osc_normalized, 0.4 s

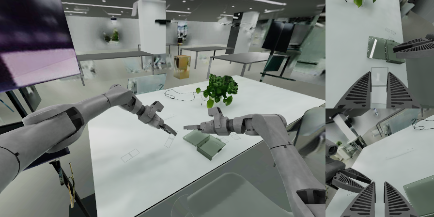R 657 -125 183, 56 67 -50, 49 -74 -45, 24. L 653 -35 151, 14 -67 -73, -74 -56 37, 44. Base. Camera 45 24 671, 87 -1 -50, -1 -100 0

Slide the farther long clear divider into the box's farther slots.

[0.000, 0.000, 0.000, 0.000, 0.000, 0.000, 0.60, 0.174, 0.067, 0.100, -0.205, 0.099, 0.258, 0.29, 0.000, 0.000, 0.000]
